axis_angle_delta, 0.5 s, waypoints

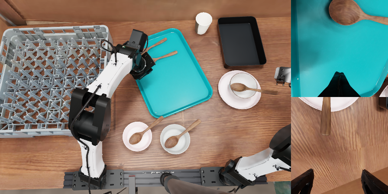R 301 -495 177, 18 -18 -97, 93 -28 23, 56. L 431 37 86, 19 -36 -91, 46 -79 41, 0. Camera 24 36 891, 34 2 -94, -2 -100 -3

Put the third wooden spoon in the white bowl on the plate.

right position: 0.0 0.2 -0.9; rotation: 0.94 0.33 0.07 2.4; gripper: 5.6
left position: 0.0 0.0 0.0
